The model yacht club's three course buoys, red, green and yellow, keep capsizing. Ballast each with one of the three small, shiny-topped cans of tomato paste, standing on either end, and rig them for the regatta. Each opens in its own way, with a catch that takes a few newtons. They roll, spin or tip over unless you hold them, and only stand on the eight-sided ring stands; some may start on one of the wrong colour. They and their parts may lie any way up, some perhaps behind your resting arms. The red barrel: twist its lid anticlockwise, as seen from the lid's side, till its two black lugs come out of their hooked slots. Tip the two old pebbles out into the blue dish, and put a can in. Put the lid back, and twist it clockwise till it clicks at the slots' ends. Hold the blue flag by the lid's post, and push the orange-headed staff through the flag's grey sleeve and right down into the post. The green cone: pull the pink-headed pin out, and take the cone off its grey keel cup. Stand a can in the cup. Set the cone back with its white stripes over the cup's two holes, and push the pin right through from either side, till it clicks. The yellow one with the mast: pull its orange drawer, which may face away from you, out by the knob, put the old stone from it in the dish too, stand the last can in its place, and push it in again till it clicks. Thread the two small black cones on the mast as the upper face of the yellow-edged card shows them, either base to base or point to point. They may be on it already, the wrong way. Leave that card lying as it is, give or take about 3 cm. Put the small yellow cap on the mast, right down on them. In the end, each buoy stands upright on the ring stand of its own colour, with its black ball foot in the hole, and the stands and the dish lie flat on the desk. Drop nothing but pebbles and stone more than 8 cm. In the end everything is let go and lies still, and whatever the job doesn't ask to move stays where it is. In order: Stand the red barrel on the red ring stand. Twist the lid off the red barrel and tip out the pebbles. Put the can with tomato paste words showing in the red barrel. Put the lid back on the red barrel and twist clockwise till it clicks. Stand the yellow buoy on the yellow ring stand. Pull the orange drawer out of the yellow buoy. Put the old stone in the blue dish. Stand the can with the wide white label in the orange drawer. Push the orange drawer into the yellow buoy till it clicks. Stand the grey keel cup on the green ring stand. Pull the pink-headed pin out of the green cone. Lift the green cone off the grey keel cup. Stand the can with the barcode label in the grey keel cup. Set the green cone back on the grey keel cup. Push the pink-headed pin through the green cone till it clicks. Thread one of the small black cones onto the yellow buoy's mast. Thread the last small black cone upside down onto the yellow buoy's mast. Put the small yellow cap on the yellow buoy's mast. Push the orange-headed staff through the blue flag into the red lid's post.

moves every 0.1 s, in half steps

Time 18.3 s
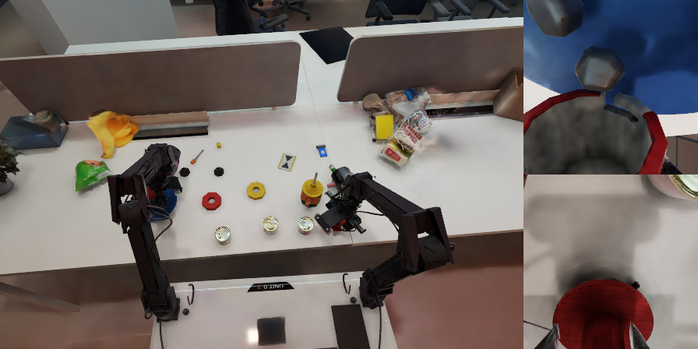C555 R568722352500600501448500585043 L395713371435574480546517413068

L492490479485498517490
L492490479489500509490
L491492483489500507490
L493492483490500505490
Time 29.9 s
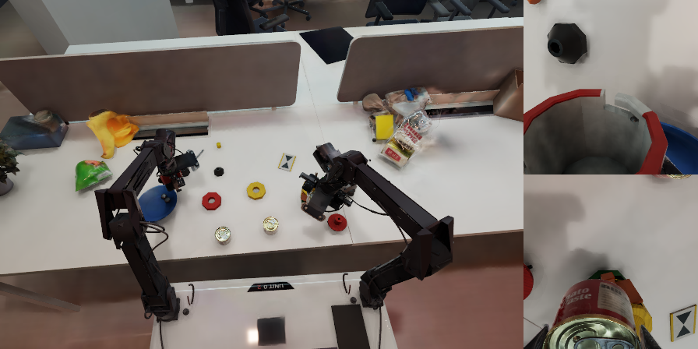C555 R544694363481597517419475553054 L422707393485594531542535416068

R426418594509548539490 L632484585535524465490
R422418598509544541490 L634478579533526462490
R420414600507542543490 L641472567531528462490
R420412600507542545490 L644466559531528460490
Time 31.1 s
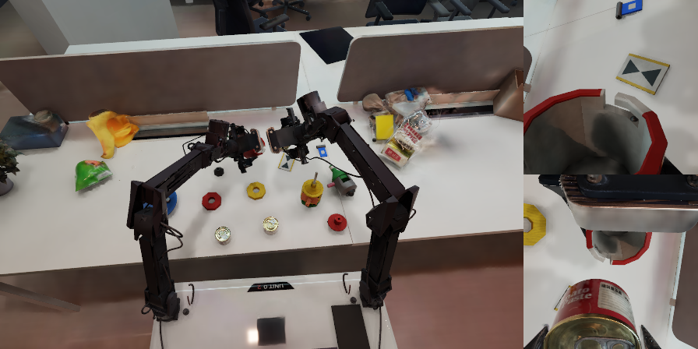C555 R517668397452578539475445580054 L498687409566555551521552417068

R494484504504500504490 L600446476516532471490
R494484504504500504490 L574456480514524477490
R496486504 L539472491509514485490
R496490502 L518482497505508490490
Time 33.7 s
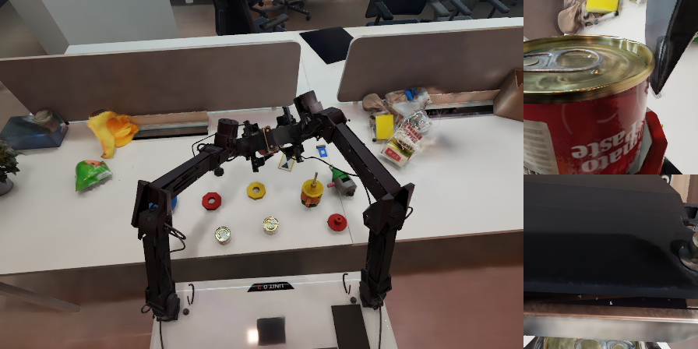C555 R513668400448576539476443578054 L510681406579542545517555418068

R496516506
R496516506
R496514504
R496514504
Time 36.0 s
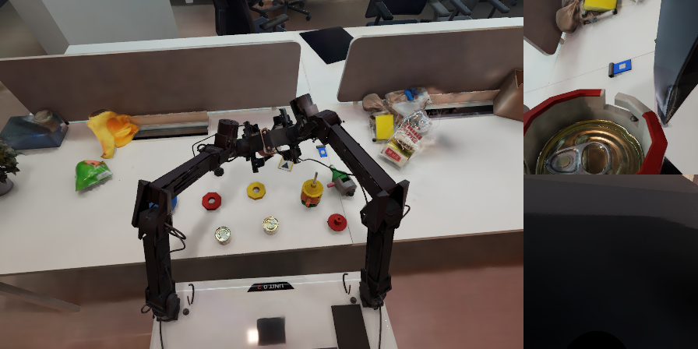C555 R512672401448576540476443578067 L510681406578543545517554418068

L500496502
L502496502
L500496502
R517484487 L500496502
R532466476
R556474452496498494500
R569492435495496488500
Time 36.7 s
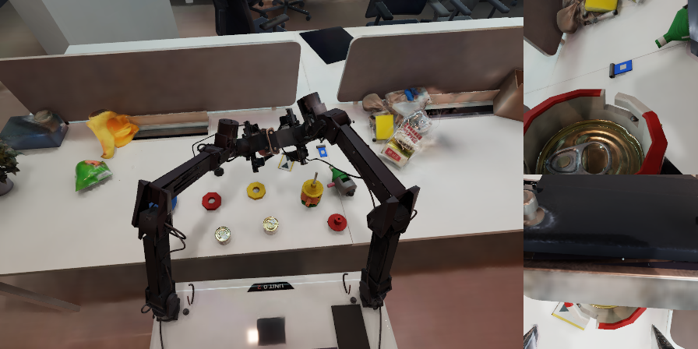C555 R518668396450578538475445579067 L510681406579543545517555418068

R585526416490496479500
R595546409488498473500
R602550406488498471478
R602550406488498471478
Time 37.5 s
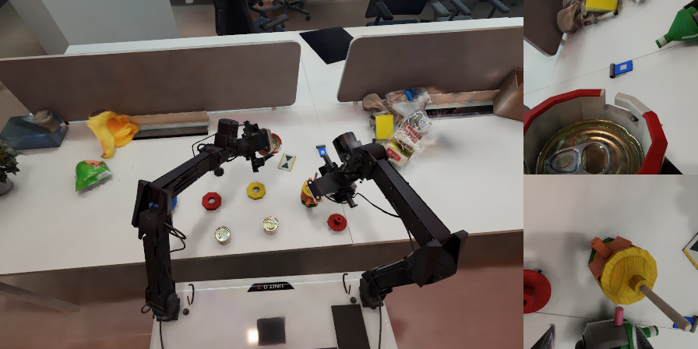C555 R554689362480596519457473587046 L510681406579543545517555418068

R576606446473486464500
R572604454473486466500
R555580468480488472500
R540560477486492479500
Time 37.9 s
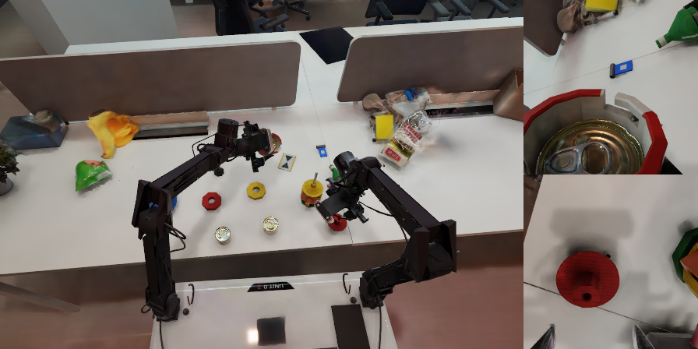C555 R565705354497600504450495586046 L510681406579543545517555418068

R521528490493494489500
R510512495496496496500
R504504498
R504504496
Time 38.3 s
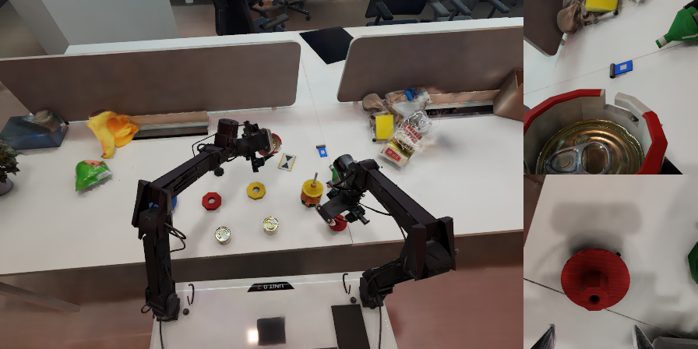C555 R567708354500600502448498585046 L510681406579543545517555418068

R504502496
R504502494
R502502494
R502502496
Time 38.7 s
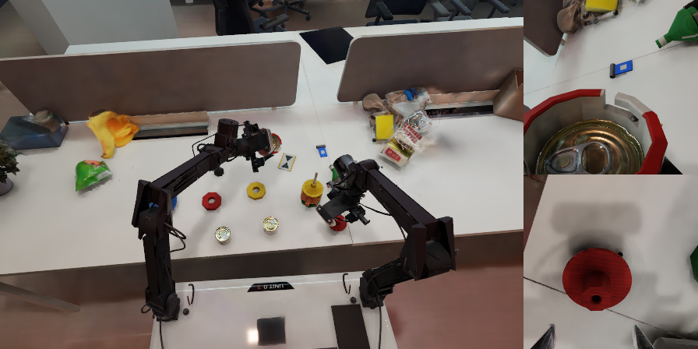C555 R567708353501600502447499585046 L510681406579543545517555418068

hold
hold
hold
R500524500
R498548500
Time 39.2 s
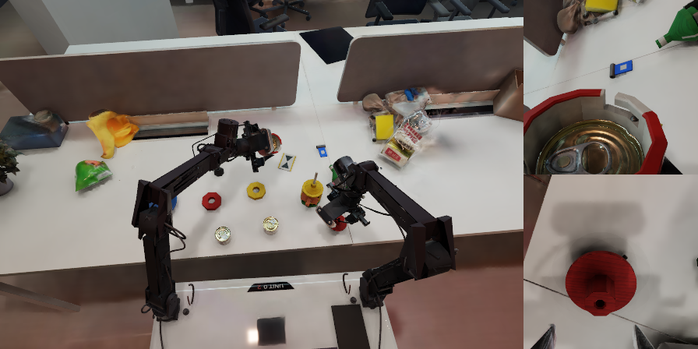C555 R568711352501600500447500585046 L510681406579543545517555418068

R498558504
R497554508
R497540510
R497532508
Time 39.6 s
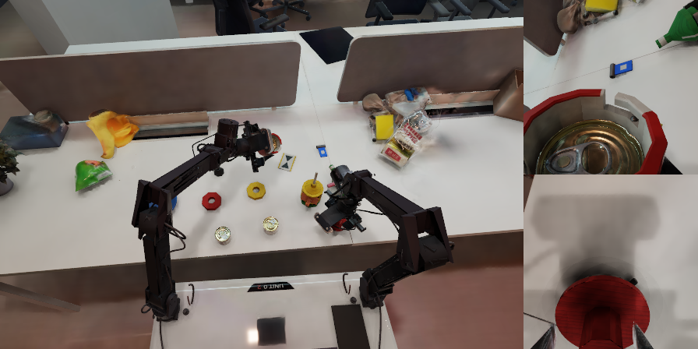C555 R568721352501600500447501585046 L510681406579543545517555418068

R497516508
R498506506
R498500504
hold
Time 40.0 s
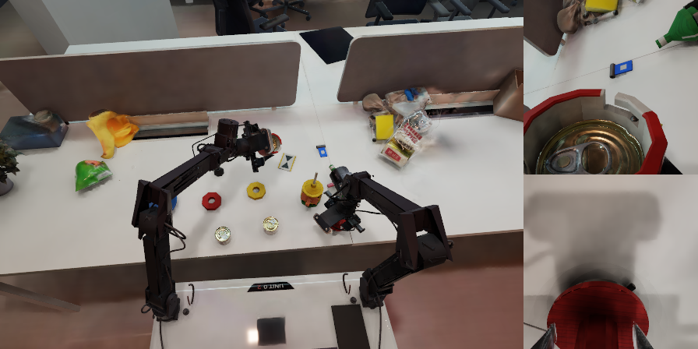C555 R568722353501600501447500585046 L510681406579543545517555418068

R500500502500502500460
R500500502500502500460
R500500502500500500468
R500498502500500500478
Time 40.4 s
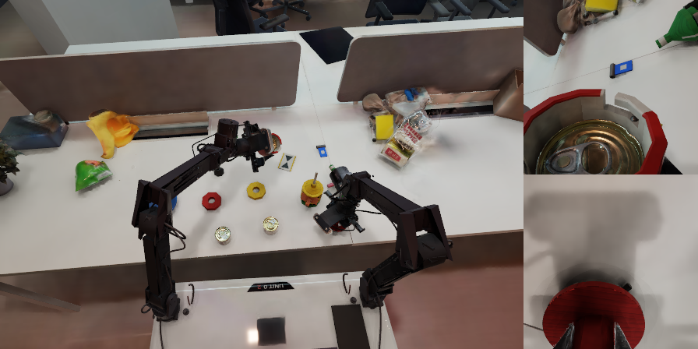C555 R567722353501600501447500585024 L510681406579543545517555418068

R500498502500500500478
R500498502500500500478
R500498500
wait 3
R498476502 L521502490502504500490
R498452502 L542506481504510498490
R489424515508500505490 L571510465508516499490
R482412523513500507490 L588514455510520499490
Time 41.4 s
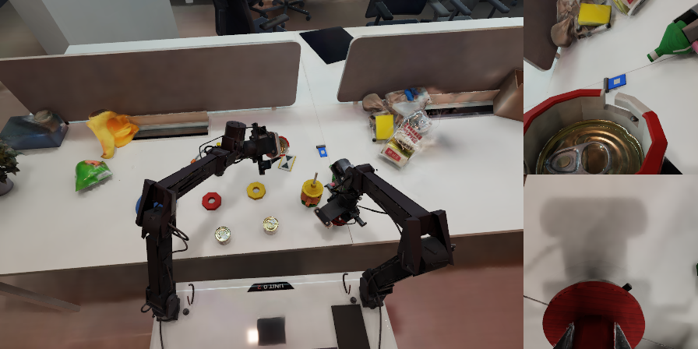C555 R566712356500600504447496585024 L519682402582540541512557419068

R471392536519500512490 L590516455510520499490
R462378543521500516490 L584518458510518499490
R460370547523500518490 L560514471508512499490
R460370547525498518490 L544506481508508499490
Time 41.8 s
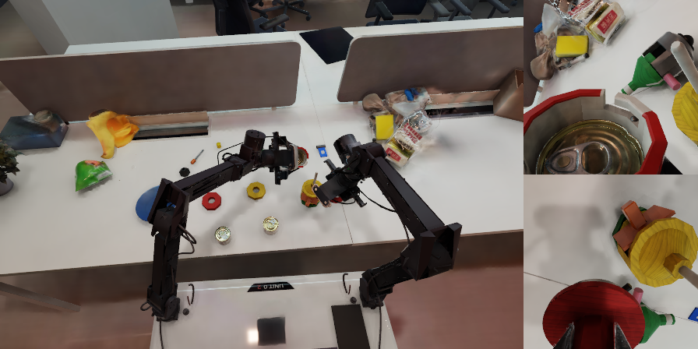C555 R560688366491597520448478582024 L533685394587537532503562421068

R452380552528498520490 L523500494506502498490
R441388560534498525490 L508498501
R423428564543494534490 L500498504
R410462569551492540490 L498500504
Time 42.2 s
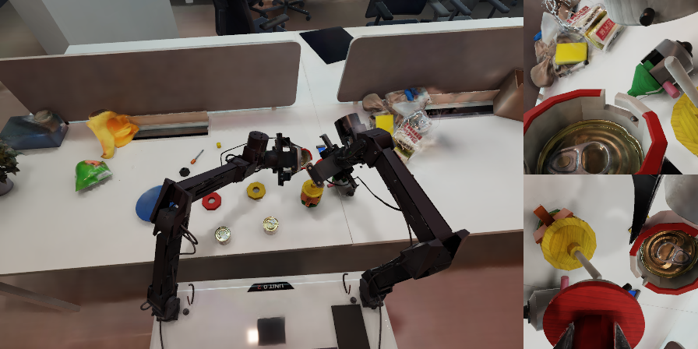C555 R551672375479590539450456575024 L535685394588536531502563422068

R421484560545494536490 L498500504
R436486551540496529490 L498500504
R463484531525498518490
R481484517513498511490
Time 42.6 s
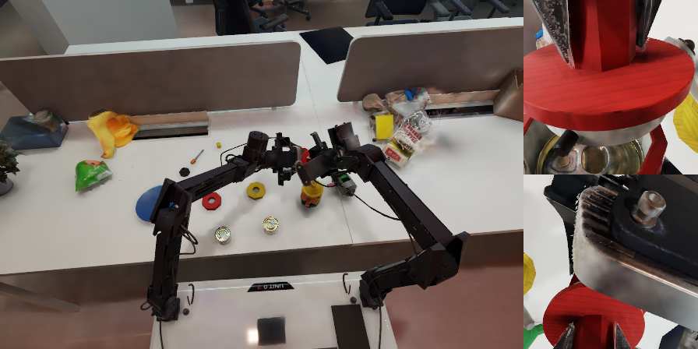C555 R540672383464575555457434562024 L535685394587536533503563423068

R491486507508500507490
R494490504506500504490
R496490504504500504490
R496490506
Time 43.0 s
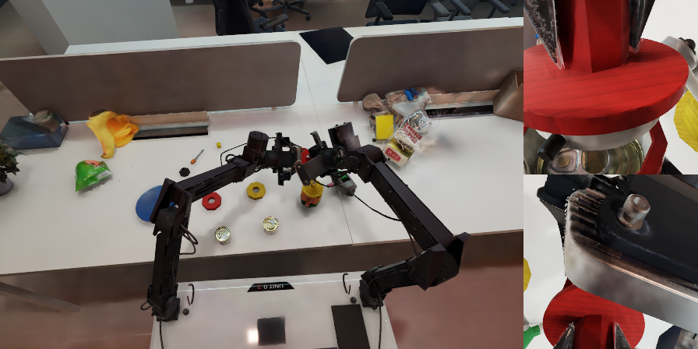C555 R540672383463574556458433561024 L535685394587536533503563423068

R496492504
R496492504
R498494502
hold
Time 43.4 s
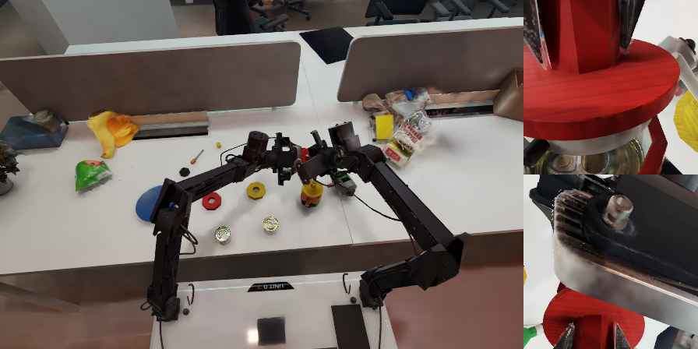C555 R539671384462573557459432560024 L535685394587536533503563423068

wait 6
R498504502
R496508504
R494510506502500500490
R493514508
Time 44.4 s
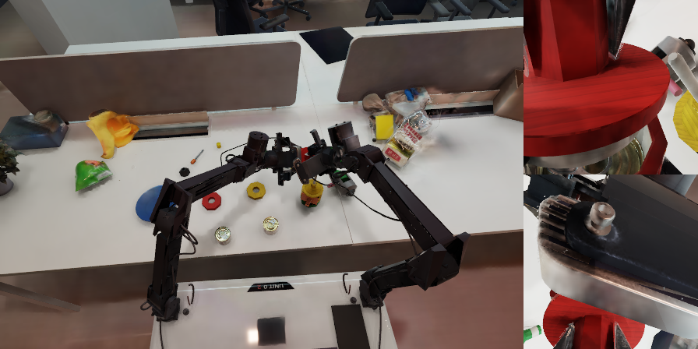C555 R538671384461572558459430559024 L535685394587536533503563423068

R498514506
R500510504
R500512504
R497518508
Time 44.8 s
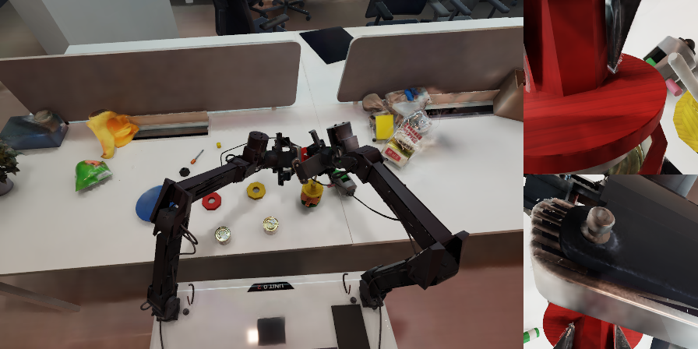C555 R538671385461571558459430559024 L535685394587536533503563423068

R497518508
R497518510
R495518510
R497518508
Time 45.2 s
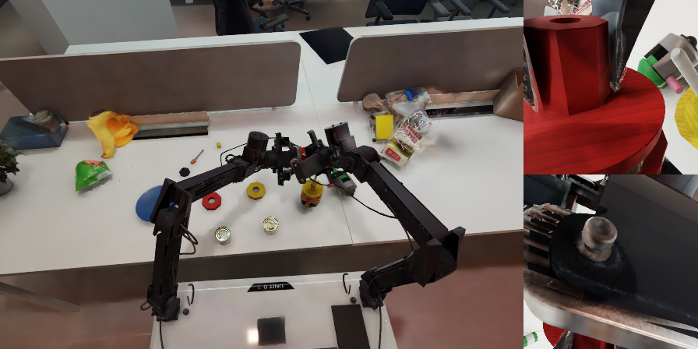C555 R537673386461571558459430559024 L535685395586537534503563423068

R497518510 L502498496
R497522510 L504496494
R497522510 L507496492
R500518506 L509494491500506498490
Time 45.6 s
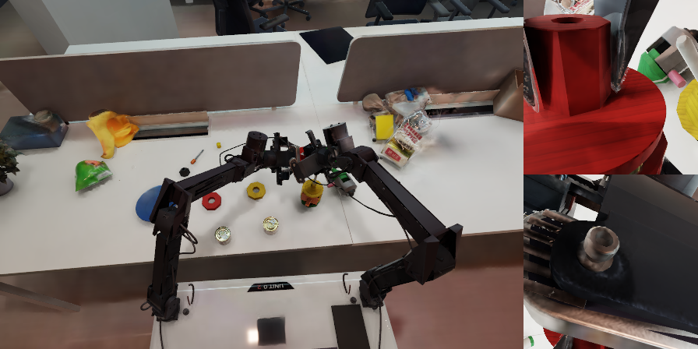C555 R536674387460571558459430558024 L533686396585538535504563422068

R500500500500500500490 L511492489502508496490
L511492489502508496490
L511492489500506496490
R500506502 L509496491
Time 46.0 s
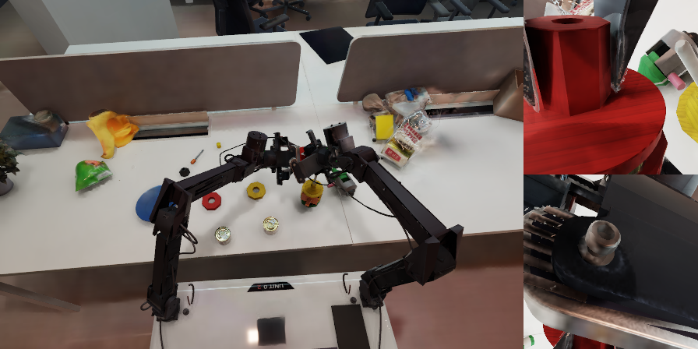C555 R536673387460571558459429558024 L534686395586537535504563422068

R498506502 L507496492
R498506502 L507496492
R504500494 L507496492
R511496489498502498490 L506496494
R515494485498502496490 L504498496
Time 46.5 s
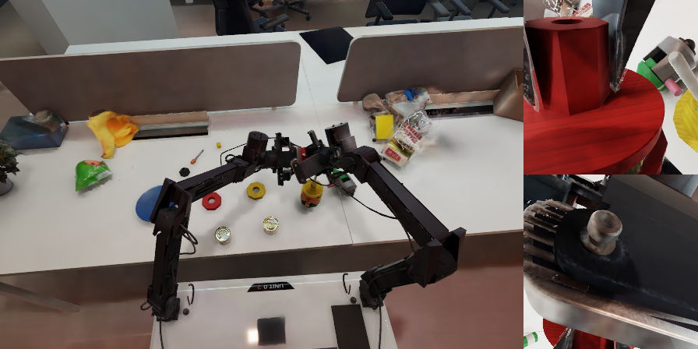C555 R537673386461571558459430559024 L535685394587536533503563422068

R515492485
R509494491 L493502508
R504496496 L489504513500494504490
L487508517500492504490
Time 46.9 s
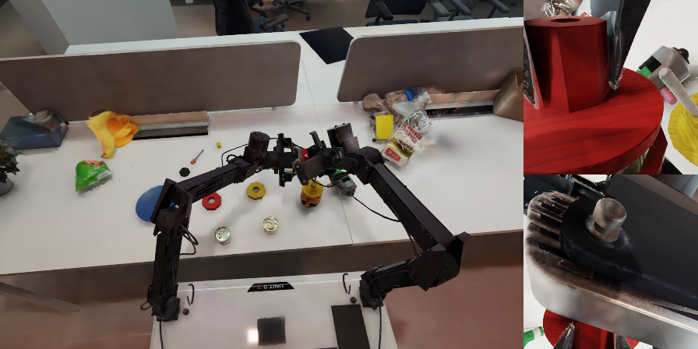C555 R538672384462572558459431559024 L537684392589535530501563422068

L487508515500492504490
L487508515500492504490
L489508513500494504490
L491508511500494504490
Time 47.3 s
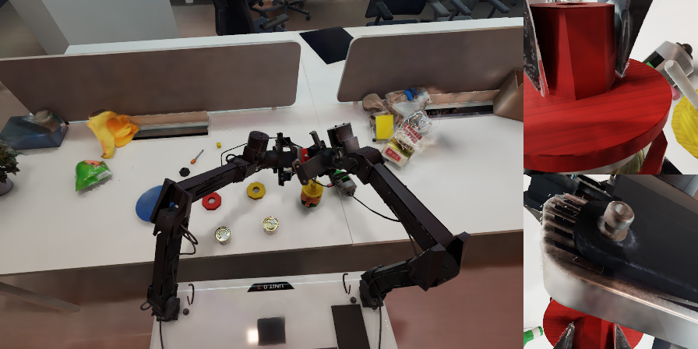C555 R538672384462572558459431559024 L535685394588536532502563422068

L496506506
L498504502
hold
hold
R500504502500502496490
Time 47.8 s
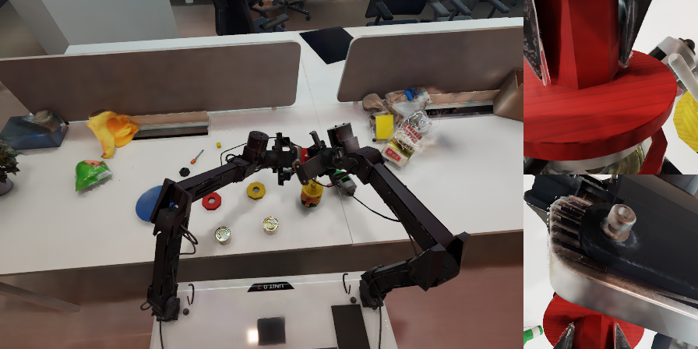C555 R538672384462572558459431559024 L535685394587537533503563423068

R498506504503502492490
R498506504502502494490
R500506504
R498508506
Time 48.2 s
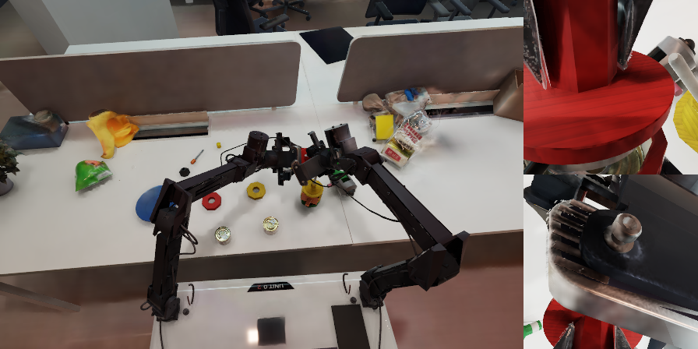C555 R538672385465572560457431558024 L535685394587537533503563423068

R495512510
R493514509
R493516509
R493516509
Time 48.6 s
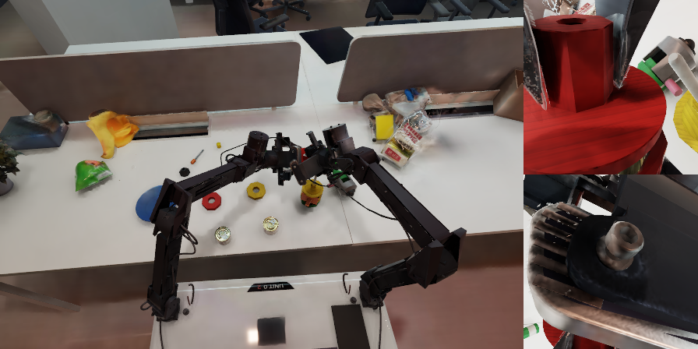C555 R537673386465572560457431558024 L535685394587537533503563423068

R495514508
R495514510
R493516511
R493516511
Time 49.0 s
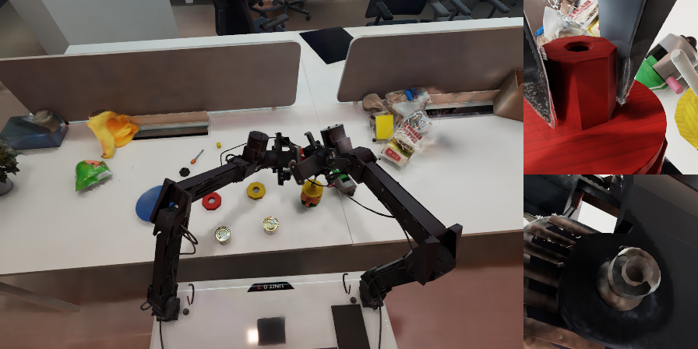C555 R536675387465572559457431558024 L535685395587537533503563423068

R498510506 L502498496
R500506504
R500506502
R500506502
R500504502
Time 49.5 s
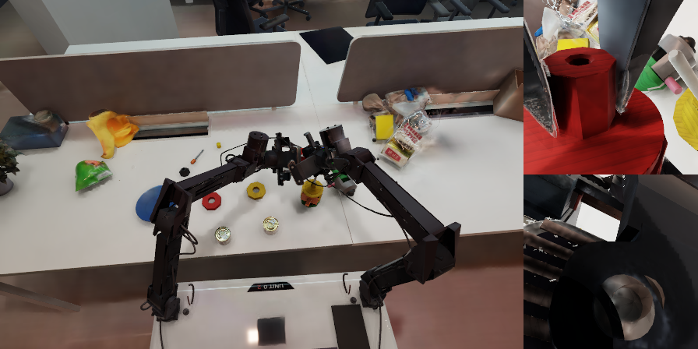C555 R536676387465572559457431558024 L535685394587537533503563422068

hold
hold
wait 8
R502502502495508508490
R502502502491518515490
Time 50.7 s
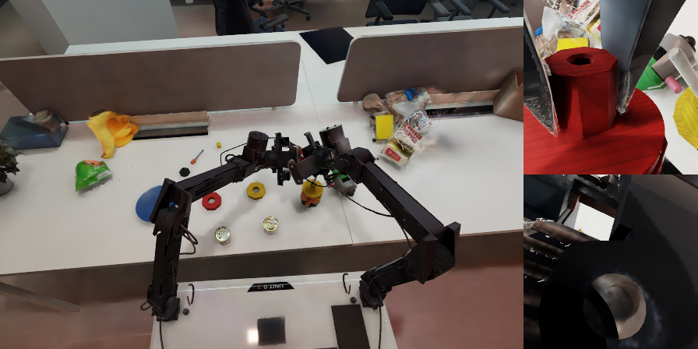C555 R536676388464572559460431560024 L535685395587537533503563422068

R500500500484532527490
R500500500477540534490
R502500500473552542490 L502496500
R500498500472552544490 L502496500
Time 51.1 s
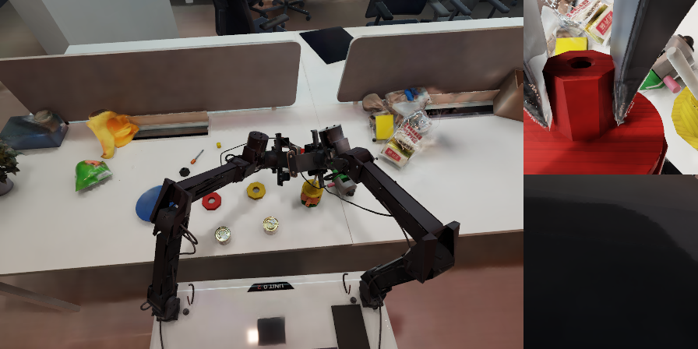C555 R536676388465573559491435575024 L535686394587538533502563422068

R502498500475548540490 L502496500
R502498500484530525490 L502496500
R500500498491514511490
R500500498496504506490
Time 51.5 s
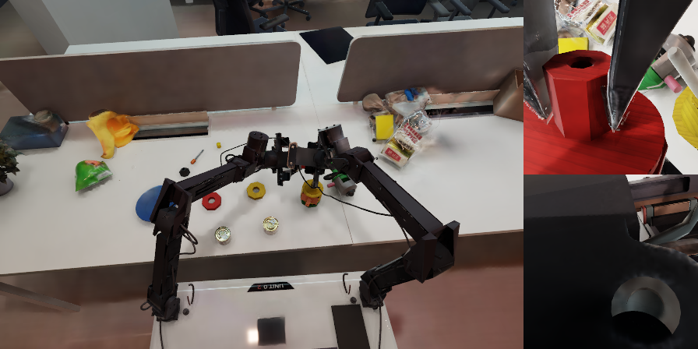C555 R536676388465573559512441580024 L535686394587537533502563422068

hold
hold
hold
hold
R500500498498500500514
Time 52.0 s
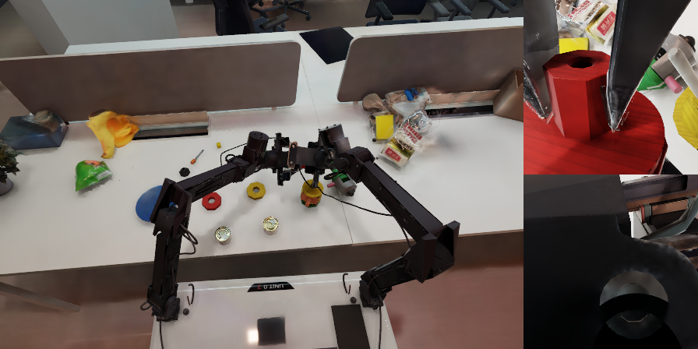C555 R536676388465573559513442580024 L535685394587537533503563422068

R500500498500500500513
R500500498500500500511
L496502506
L496502506
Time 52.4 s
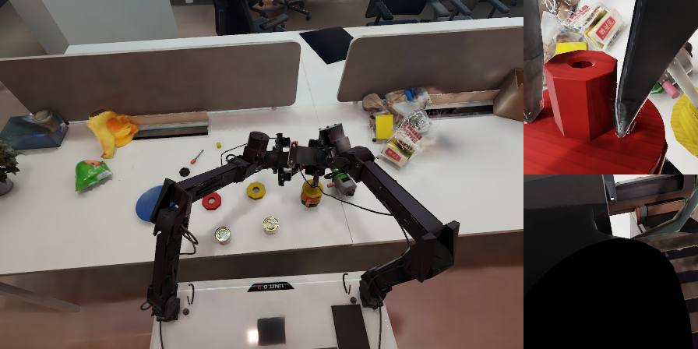C555 R536676388465573559514442580035 L535685394588536532502563422068

L496502506
L496502506
L496502506
L496502506
R500502500505490490500 L496504506
R500502500509482485500 L496504506
